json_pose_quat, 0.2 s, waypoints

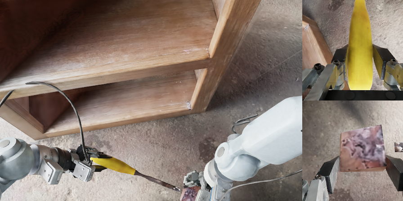R 185 -145 139, -12 26 -96, 38 90 20, 61. L 287 111 206, 3 -68 -74, -79 44 -44, 32. Camera 103 -3 1212, 34 -3 -94, -10 -99 0
{"right": {"position": [0.185, -0.145, 0.139], "rotation": [0.082, -0.184, -0.972, -0.118], "gripper": 0.061}, "left": {"position": [0.287, 0.111, 0.206], "rotation": [0.145, 0.412, -0.835, 0.333], "gripper": 0.032}}

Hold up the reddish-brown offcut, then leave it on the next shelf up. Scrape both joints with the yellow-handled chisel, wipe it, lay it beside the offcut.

{"right": {"position": [0.196, -0.136, 0.154], "rotation": [0.086, -0.234, -0.959, -0.133], "gripper": 0.020}, "left": {"position": [0.299, 0.137, 0.213], "gripper": 0.000}}
